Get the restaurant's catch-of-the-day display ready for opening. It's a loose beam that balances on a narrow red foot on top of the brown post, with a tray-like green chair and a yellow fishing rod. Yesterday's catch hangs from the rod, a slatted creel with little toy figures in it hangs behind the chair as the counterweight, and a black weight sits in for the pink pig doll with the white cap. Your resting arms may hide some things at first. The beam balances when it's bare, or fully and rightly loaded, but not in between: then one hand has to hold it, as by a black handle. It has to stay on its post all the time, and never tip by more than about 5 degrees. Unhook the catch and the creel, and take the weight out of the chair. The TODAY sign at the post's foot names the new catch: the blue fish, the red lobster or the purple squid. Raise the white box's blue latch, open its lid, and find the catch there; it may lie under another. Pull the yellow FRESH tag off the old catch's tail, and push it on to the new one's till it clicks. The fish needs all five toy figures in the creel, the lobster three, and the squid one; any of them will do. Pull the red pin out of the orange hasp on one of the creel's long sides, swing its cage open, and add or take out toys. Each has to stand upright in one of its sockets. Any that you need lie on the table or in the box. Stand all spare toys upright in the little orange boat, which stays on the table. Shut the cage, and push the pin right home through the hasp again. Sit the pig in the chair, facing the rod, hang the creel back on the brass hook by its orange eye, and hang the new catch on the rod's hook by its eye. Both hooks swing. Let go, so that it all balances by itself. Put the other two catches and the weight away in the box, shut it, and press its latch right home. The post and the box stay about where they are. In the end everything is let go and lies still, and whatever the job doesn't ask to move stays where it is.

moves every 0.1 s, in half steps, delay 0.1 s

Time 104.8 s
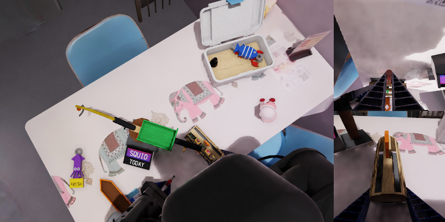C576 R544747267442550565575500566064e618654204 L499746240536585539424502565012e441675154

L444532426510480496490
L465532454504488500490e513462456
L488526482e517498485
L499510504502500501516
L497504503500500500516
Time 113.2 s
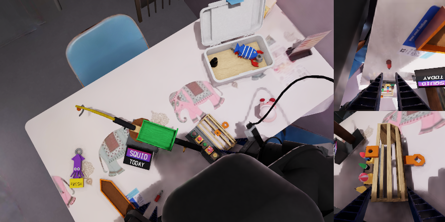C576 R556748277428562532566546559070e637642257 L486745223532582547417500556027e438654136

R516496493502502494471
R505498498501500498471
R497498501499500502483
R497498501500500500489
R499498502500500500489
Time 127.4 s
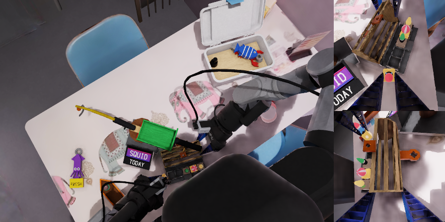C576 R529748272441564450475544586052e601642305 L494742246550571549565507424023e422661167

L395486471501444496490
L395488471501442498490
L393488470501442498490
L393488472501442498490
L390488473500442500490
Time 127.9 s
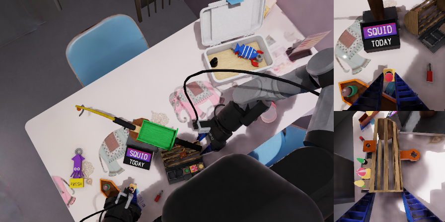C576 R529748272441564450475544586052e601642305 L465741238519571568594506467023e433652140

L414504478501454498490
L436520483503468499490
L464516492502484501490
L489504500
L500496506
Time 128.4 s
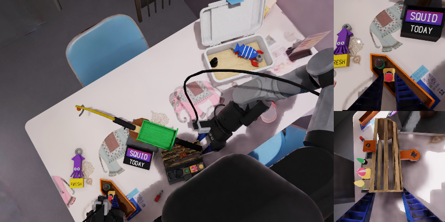C576 R529748272441564450475544586052e601642305 L448743233499571570600505497023e445653131

L500496504
L500494504
L500494504
L500496504
L501496503
L501498503
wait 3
L500510504
L503520508499502497490
L501526507500502496490
L499524508
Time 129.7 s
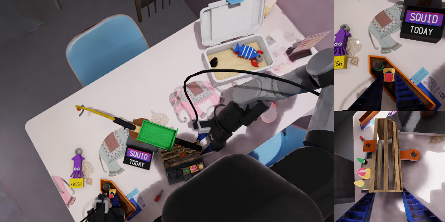C576 R529748272441564450475544586052e601642305 L449745234500570571600504496023e445655132

L499516502500502500514
L500506500500502500511
L498504499500500500507
hold
hold
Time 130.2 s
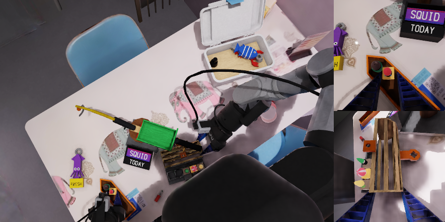C576 R529748272441564450475544586052e601642305 L449747235501570571600503495033e444656133

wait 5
L501486486
L500472472
L501464464
L501464466
L551470471493524495500
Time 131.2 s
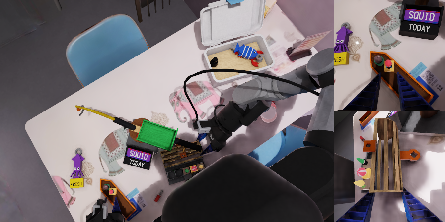C576 R529748272441564450475544586052e601642305 L448742230501570571600503495033e443650131

L601476478490548492500
L620482513494556493500
L617488540498554499500
L610492564501554503500
L605498572503552503500
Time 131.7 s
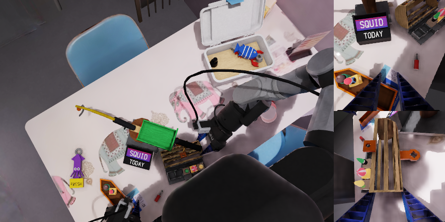C576 R529748272441564450475544586052e601642305 L473739231530574560589500455033e428646143

L603500576506554502500
L604506568504554500500
L604510557511552494500
L610514544515552489500
L612520532519548484500
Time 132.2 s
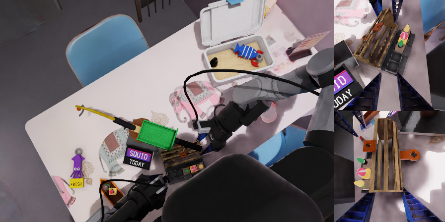C576 R529748272441564450475544586052e601642305 L502740248558569544558503418033e421662173

L615518529523544479500
L561516514512524487500
L509510504503506499500
L496504499e500502494
hold
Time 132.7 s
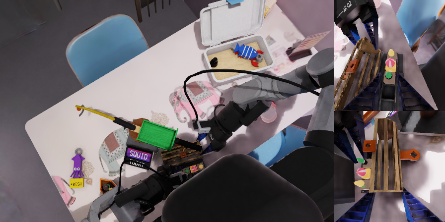C576 R529748272441564450475544586052e601642305 L519742252574557535537509408033e422666193

hold
hold
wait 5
L516512504
L533524509
L538530513
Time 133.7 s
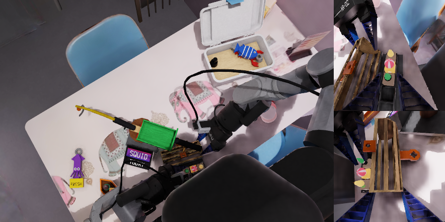C576 R529748272441564450475544586052e601642305 L521744253575557535537508407033e424669193

L535530516
L518518509498498499477
L503506503498498499477
L497504501499500502486
L497504501499500502486
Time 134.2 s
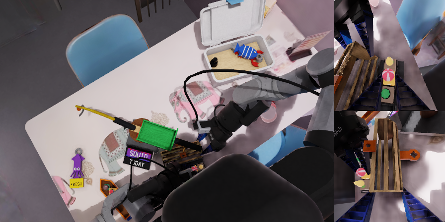C576 R529748272441564450475544586052e601642305 L527747255575556535538508408024e429675194

L498504499500500500486
L498504499
L498504499
L498504499
hold
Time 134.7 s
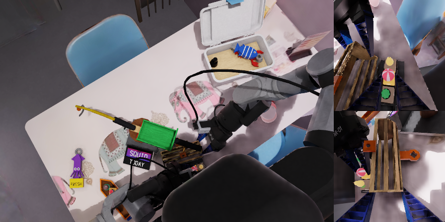C576 R529748272441564450475544586052e601642305 L527748255575556535538508408024e429674194

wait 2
L498488499
L498472499
L502460501
L505454504
L489444463500480496490
L475436423497462492490
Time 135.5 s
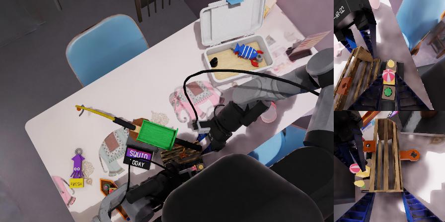C576 R529748272441564450475544586052e601642305 L525741254573558537540508409024e428672188

L445446418496454490490
L410460445499452493490
L391474465501452498490
L386484474501456503490
L381494485502462505490
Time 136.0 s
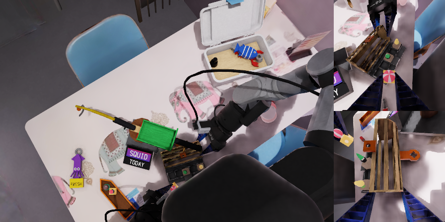C576 R529748272441564450475544586052e601642305 L503733239554557562573506431023e432662149

L380502488503466508490
L378512488504472510490
L379520484504478512490
L381518474503488503490
L385512465499496491490
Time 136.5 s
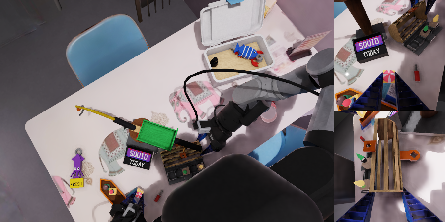C576 R529748272441564450475544586052e601642305 L472736234532559574587513452023e435649137

L404522470496498488490
L428530480497498486490
L465518490500500489490
L487504499
L506494507
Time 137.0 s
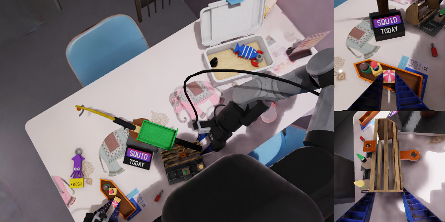C576 R529748272441564450475544586052e601642305 L453742227536558573588504454023e423641146

L506494507
L504494506
L505494504
L503496503
L503496503
L502498501
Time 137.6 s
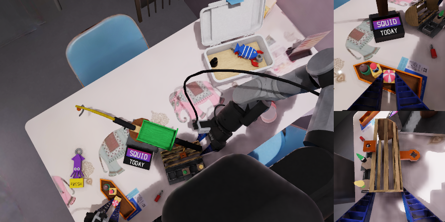C576 R529748272441564450475544586052e601642305 L454742228537557574588504453023e423640146

hold
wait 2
L497510503477496504490
L495518507455492506490
L503508514471498503490
L504510510487500501490
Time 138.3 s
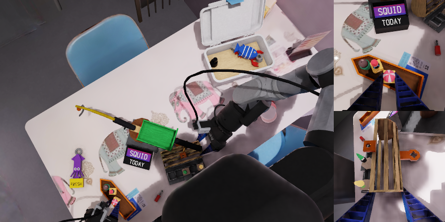C576 R529748272441564450475544586052e601642305 L453744229533570563590497457023e420638150

L500518500494500500490
L503516503
L498512499499500502514
L497504501499500502511
L500500500500500500507
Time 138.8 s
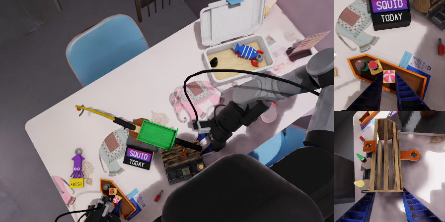C576 R529748272441564450475544586052e601642305 L453747229532573560590496457029e418639153

hold
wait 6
L494486489
L487472478
L484466470
L486464471
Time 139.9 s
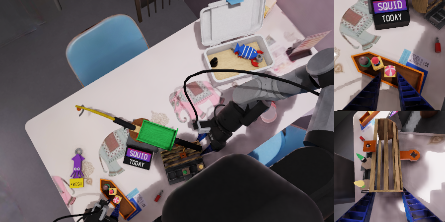C576 R529748272441564450475544586052e601642305 L452744226532573560590496457033e418635151

L525448482509512499500
L566434496518522499500
L598446524523514501500
L610464544525504503500
L614470554524502499500
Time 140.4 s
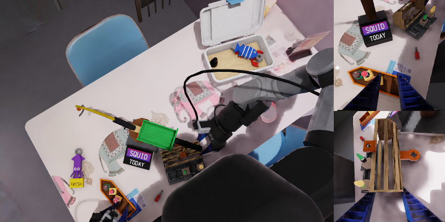C576 R529748272441564450475544586052e601642305 L465732227538565566585504447033e422631145

L609474561524506499500
L611480562521514496500
L612484564519520495500
L611496562513528499500
L613508558506534500500
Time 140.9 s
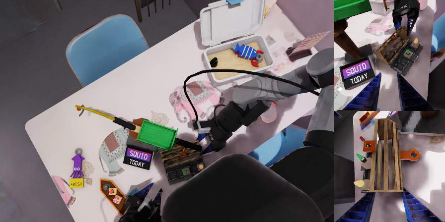C576 R529748272441564450475544586052e601642305 L494727242547551572578513439033e434656143

L611528551497542507500
L610544542490548513500
L603560533482550523500e493568680
L595572525477552532500e519556695
L552544514487532521500
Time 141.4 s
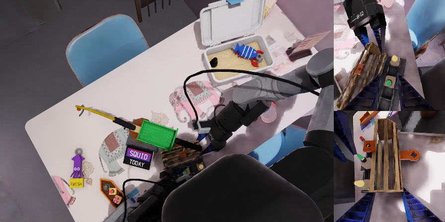C576 R529748272441564450475544586052e601642305 L523738253564563543546512412033e432676175

L510514508500508506500
L494508498
hold
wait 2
L512518503497500501500
L526534506
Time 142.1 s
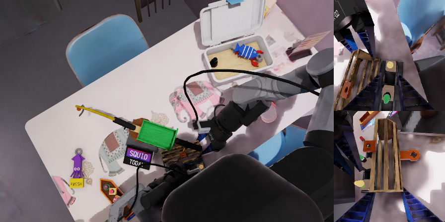C576 R529748272441564450475544586052e601642305 L527742254564568535538512408033e435680188

L533536509
L530536512
L518520509500500500476
L504506501500500500476
L500500500500500500485
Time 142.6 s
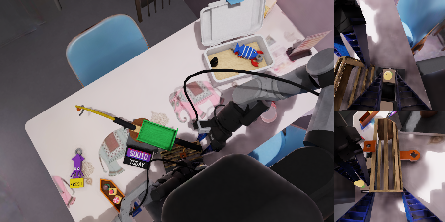C576 R529748272441564450475544586052e601642305 L533748257564569535538512408025e441684190

L500500500500500500486
L500500500500500500486
hold
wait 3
L500486500
L500470500
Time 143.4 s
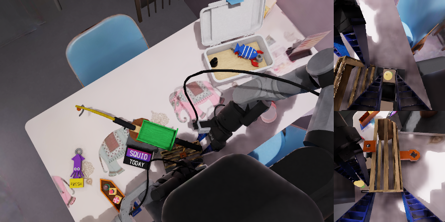C576 R529748272441564450475544586052e601642305 L533748256564569535538511408025e440684190

L502460501
L501460503
L490430483499496476490
L479400461498490452490
L445414454501474455490
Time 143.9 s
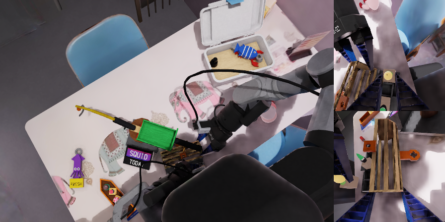C576 R529748272441564450475544586052e601642305 L532735253571561535541505409025e435679185

L425432451501462464490
L406466454501450477490
L394490464501442486490
L386512467497440490490
L385524471496442494490
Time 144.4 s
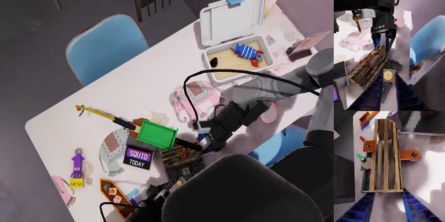C576 R529748272441564450475544586052e601642305 L509724243563542566574494433025e429661152

L383530468492446499490
L385532465488450502490
L389530460484458507490
L391532450478466513490
L396530443473474519490
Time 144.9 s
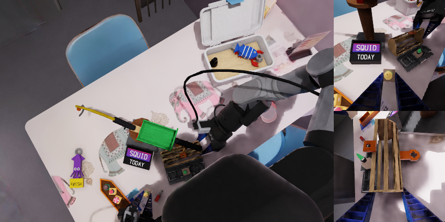C576 R529748272441564450475544586052e601642305 L479732234528551581596492472025e445651131

L399526440473478526490
L421536451478486523490
L444544462484492519490
L471530480492496510490
L491508494
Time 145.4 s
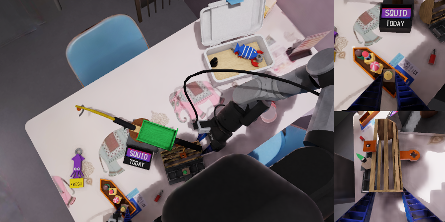C576 R529748272441564450475544586052e601642305 L460742222507569572599506486025e459647123

hold
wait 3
L502512501488488504490
L506526500476478506490
L506522502486484503490
L500520504
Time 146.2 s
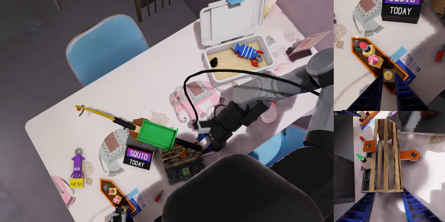C576 R529748272441564450475544586052e601642305 L460746221498576565600507494025e472654123

L500516500500500500514
L500506500500500500511
L500500500500500500508
hold
hold
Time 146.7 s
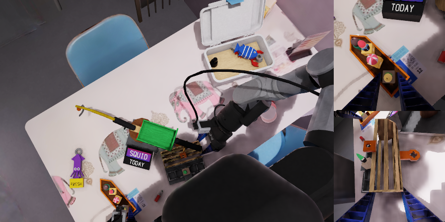C576 R529748272441564450475544586052e602642304 L460748221498576564600507495034e474655123

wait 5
R522500500500522500490 L501486487
R543500500500542500490 L501470475
R558500491496550499490 L502462468
R554500489497552501490 L501460470
R555500487497556501490 L521436502522502489540
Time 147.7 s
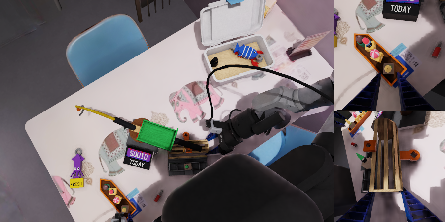C576 R537748273429564470500543590052e616641294 L460742216498577564600507495034e472649121

R555500486496558499490 L542412536546504477540
R554500489496560499490 L572454552535522484533
R554500489498564499490 L594506557516540493514
R556500499498562499490 L601522571508548497505
R558500510496558499490 L597530569504550500500
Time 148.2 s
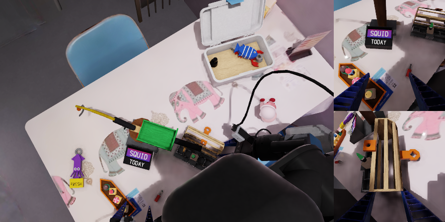C576 R550748271423563510546544577052e635642263 L476732227520559578597498476080e455646124

R546500520498542499490 L599528570502548501500
R538500519500530500490 L600530568499546502500
R521498513502516501517 L600526572504540500500
R507500503500506500517 L598528572505536498500
R500500500500500500513 L600532568504530495500
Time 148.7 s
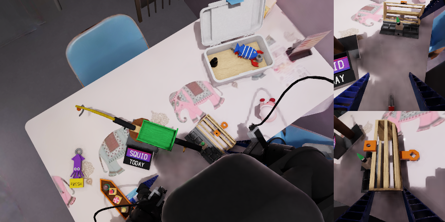C576 R559748275429564530566544561061e638642242 L502740245550558565580499440081e445670145

L597532569506524496500
L595536568509518495500
L594538568509514493500
L553526539506508496500
L513510510
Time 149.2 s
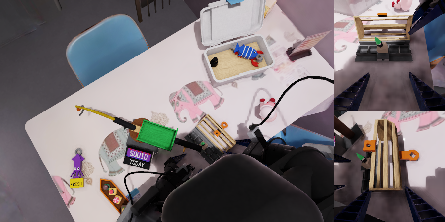C576 R559748275429564530566544561068e638642242 L526748262563550559568500426081e449687168

hold
hold
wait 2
R495500502503502503500 L521502513
R490500503507506505500 L540506525498500499500
R490504503509506506500 L532512522
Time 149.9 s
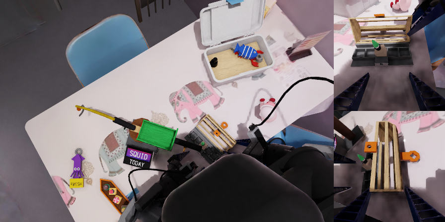C576 R558748275428562532566544561068e637643241 L530749264564550558567501426081e451688171

R494504504507506505500 L513520512
R494504504507506505500 L504518506
R490502504509506506500 L503510503
R492504503509506504500 L502508501
R492502503509506504500 L502506501
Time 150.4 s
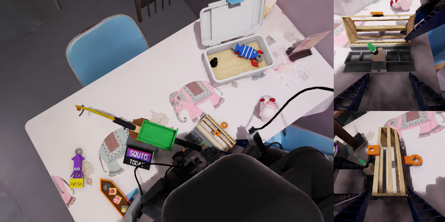C576 R555748276427556540566543561068e635647234 L533752267564550558567500426081e455690174

R496490500506504502500
R499478497
R494470493501500496500
R487468488504500495500
R483470484507500494507
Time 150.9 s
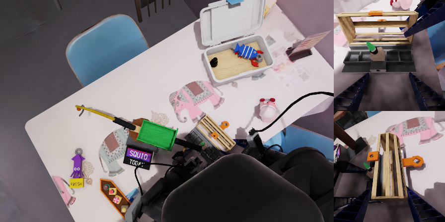C576 R554744276428554544568540562069e634646227 L533753267564550558567500426081e455690175

R483474484508500490506
R484478485513502484500
R484482485518502481500
R483486484519502480500
R483490484520502478500
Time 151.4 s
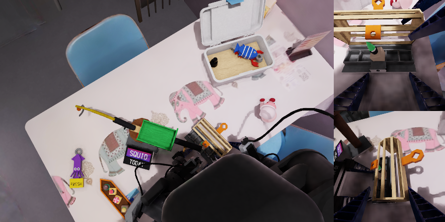C576 R549739272435557550571522566075e628644211 L533753267564550558567500426081e455691175

R483492484520504482500
R486496486519504486500
R488500487513502490489
R491502486509502493489
R491502486507502499492
